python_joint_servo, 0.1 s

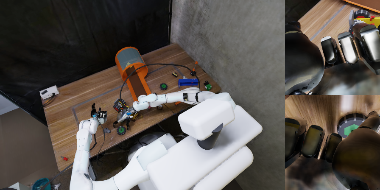R joints -13 -21 -76 -88 -35 4 26, 392 210 26, -38 31 -87, -64 -77 1, 90, tips 24 -108 247, 24 -218 246, 32 -137 143, 51 -142 133, 63 -143 118. L joints 73 81 -1 -113 -164 12 40, 552 311 195, 89 -45 -1, -19 -35 -92, 58, tips -47 133 237, -48 201 237, -17 148 143, 1 156 132, 19 160 122. Camera -127 333 1249, 48 -28 -83, -50 -86 0
right.servo_j([-0.218, -0.358, -1.326, -1.540, -0.617, 0.064, 0.456])
right.gripper.move(0.090)
right.move_thumb(0.024, -0.108, 0.247)
right.move_index(0.024, -0.218, 0.246)
right.move_middle(0.032, -0.137, 0.143)
right.move_ring(0.051, -0.142, 0.133)
right.move_little(0.063, -0.143, 0.118)
left.servo_j([1.274, 1.411, -0.016, -1.979, -2.863, 0.212, 0.704])
left.gripper.move(0.058)
left.move_thumb(-0.047, 0.133, 0.237)
left.move_index(-0.048, 0.201, 0.237)
left.move_middle(-0.017, 0.148, 0.143)
left.move_ring(0.001, 0.156, 0.132)
left.move_little(0.019, 0.160, 0.122)

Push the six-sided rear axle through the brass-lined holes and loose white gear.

right.servo_j([-0.240, -0.352, -1.333, -1.539, -0.629, 0.039, 0.442])
right.gripper.move(0.092)
right.move_index(0.024, -0.217, 0.246)
left.gripper.move(0.061)
